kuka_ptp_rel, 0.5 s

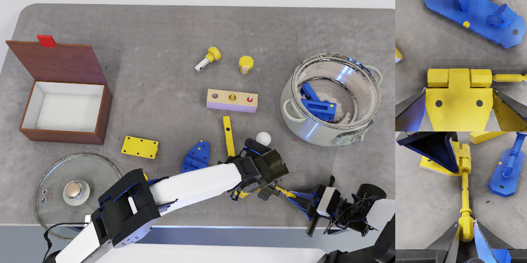R joints -33 90 20 -22 -60 -97, 208 -260 13, 43 74 -52, 87 -49 2, 15. L joints -64 132 103 -44 -12 -34, 254 -141 20, 29 -17 -94, -49 -87 1, 64. Camera 2 1 882, 41 0 -91, 1 -100 1

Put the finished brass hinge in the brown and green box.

R: PTP_REL {A1 2.98, A2 -1.28, A3 -1.41, A4 5.33, A5 -0.07, A6 6.01}
R: GRIP(0.0)
L: GRIP(22.5)
